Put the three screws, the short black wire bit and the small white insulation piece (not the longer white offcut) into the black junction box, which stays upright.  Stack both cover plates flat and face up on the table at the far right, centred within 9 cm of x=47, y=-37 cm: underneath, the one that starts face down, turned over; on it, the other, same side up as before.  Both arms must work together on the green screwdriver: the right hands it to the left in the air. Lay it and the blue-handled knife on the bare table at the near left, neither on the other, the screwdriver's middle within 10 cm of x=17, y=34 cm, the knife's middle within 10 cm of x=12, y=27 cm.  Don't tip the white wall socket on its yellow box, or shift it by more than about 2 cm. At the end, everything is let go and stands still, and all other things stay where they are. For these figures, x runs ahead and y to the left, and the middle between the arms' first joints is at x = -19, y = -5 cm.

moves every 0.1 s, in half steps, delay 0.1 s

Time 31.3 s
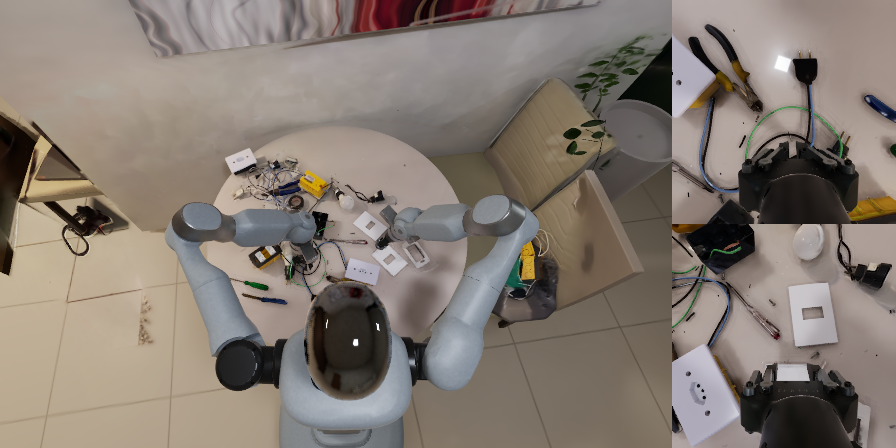C562 R541831406481596521575501566044e597688354 L471836382505599490411500454011e406702359

L503510500501494499500
L500510497500492500500
L500508497500492500500
L500508500500492500500
L501510499500492500500
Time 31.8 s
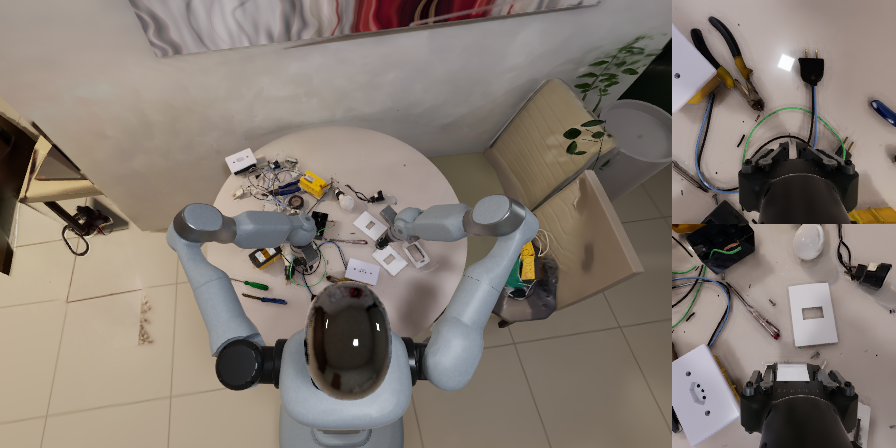C562 R541831406481596521575501566044e597688354 L472838382505599490414500449011e406704359

L501510501500494500500
L503508500
L503506500
L501506499
L500500500
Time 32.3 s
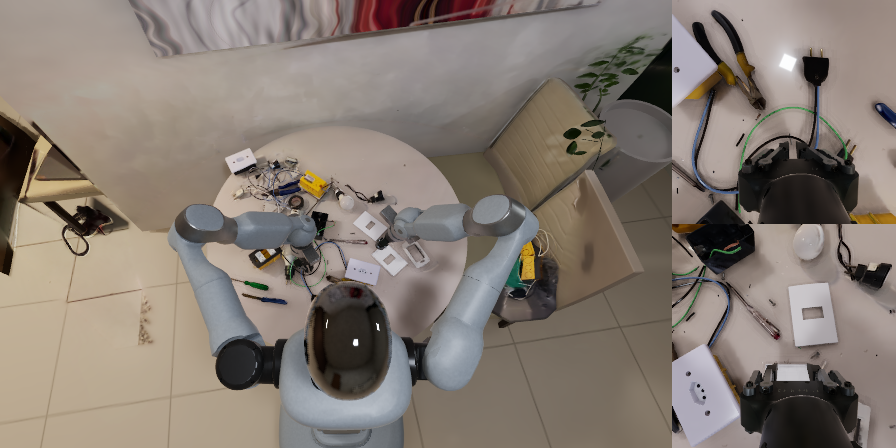C562 R541831406481596521575501566044e597688354 L472839382506599491415500447011e406705360

hold
L500498500
L499498499
L499496499
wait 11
L500502500
L499504499
L499506499
L500508497
L500508497
L500508497
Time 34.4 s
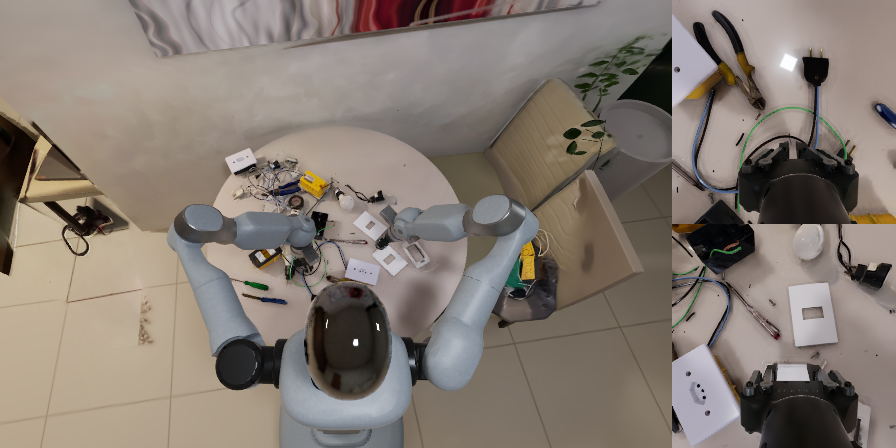C562 R541831406481596521575501566044e597688354 L472839382506599491415500447011e406705359

L500500500
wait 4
L499496501
L499492501
L497494506507500505500
L498496507514500506500
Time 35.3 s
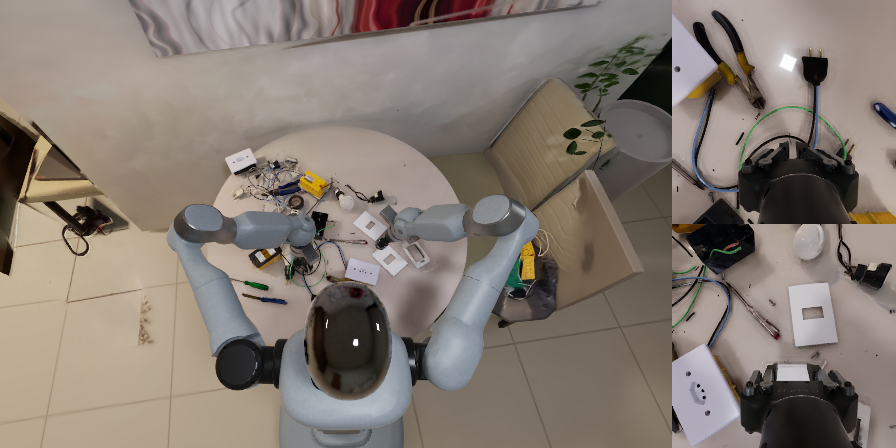C562 R541831406481596521575501566044e597688354 L471839383504600493416500446011e406704359

L501498499508502503500
L503498494
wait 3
L501502501
L503506503
L501508501
